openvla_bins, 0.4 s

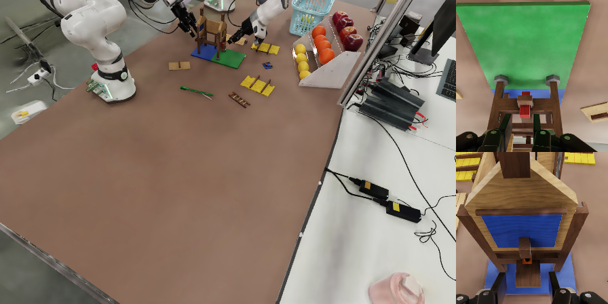R -188 -677 1396, 55 65 52, -36 75 -55, 48. L 17 -613 1346, -67 19 71, -38 74 -55, 28. Camera 862, 6 -57 -82

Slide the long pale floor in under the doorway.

124 126 121 129 129 132 138 132 124 125 124 129 132 80
